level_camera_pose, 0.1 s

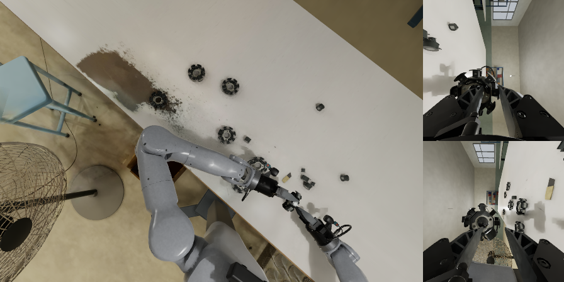R 344 872 -163, -66 -1 75, 1 100 2, 39. L 306 816 -127, 89 -1 -45, -1 -100 0, 27. Camera 1015, 0 99 12, 100 0 0
R586718209434499575501600502039 L577704218589499455499400500027

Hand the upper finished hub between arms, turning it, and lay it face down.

R583718214433500574502600502039 L577704218589499455499400500000
